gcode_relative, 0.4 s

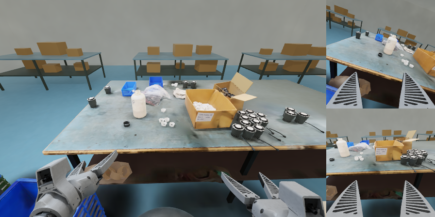R 157 -248 143, 92 2 -39, 1 -100 -3, 119. L 220 263 153, 93 2 -36, 13 -94 30, 119. Base. Camera -116 25 570, 86 0 -50, 0 -100 1

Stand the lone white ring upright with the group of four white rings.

T1 G91 G1 X0.3 Y0.0 Z0.3
M100 (base) 18.8 -6.8 -1.8
